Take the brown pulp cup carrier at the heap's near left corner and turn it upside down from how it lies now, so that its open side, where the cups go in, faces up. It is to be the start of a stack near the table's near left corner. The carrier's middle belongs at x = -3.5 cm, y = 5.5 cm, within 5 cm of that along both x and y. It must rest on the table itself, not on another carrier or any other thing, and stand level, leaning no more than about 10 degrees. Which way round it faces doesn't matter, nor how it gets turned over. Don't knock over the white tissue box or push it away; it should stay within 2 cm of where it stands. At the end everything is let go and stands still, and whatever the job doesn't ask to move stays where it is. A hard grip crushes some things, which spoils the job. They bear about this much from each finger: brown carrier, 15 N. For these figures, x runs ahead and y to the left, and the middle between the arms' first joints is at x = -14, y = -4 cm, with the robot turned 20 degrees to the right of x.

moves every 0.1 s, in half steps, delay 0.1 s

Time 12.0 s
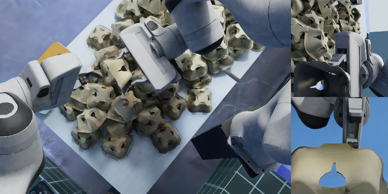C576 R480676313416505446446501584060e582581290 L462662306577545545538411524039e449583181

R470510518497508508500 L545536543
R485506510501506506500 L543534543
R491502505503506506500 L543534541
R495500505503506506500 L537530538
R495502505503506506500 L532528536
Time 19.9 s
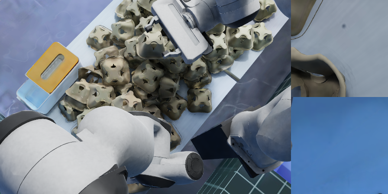C576 R502671332414500449449500586078e589581293 L497744243456589491587545519002e466593248

L496498500
hold
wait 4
L500498498500500500529
L500498498500500500529
L502496500500500500523
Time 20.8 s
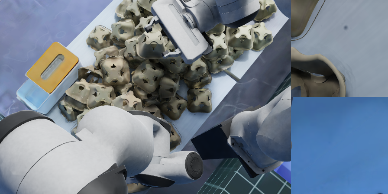C576 R502672332414500449449501586078e589581293 L496744244456589491587545519018e466593248

L502494500
L510478501
L516464502
L529438509
L536418516
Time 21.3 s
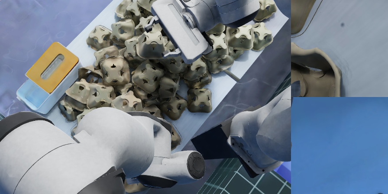C576 R502671332414500448448500586078e589581293 L499742243457589489587545519029e466592245

L541404527504504504500
L540400536509506505500
L533410538511506505500
L525424541513506507500e577478284
L511448539515508506500e554494345
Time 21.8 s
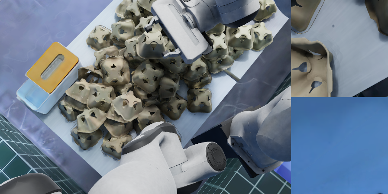C576 R502671332414500449449500586078e589581293 L509727244458589484588544518029e471583222

L505466528513506505500
L504480514506504501500
L503488506
L504492502
L504492502
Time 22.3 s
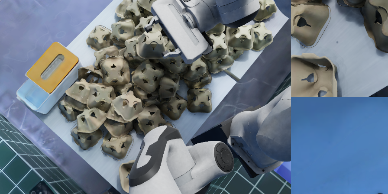C576 R502672332414500449449500586078e589581293 L509722248455589490587546518029e476582206

L504492502
L502494504
L500496504
hold
hold
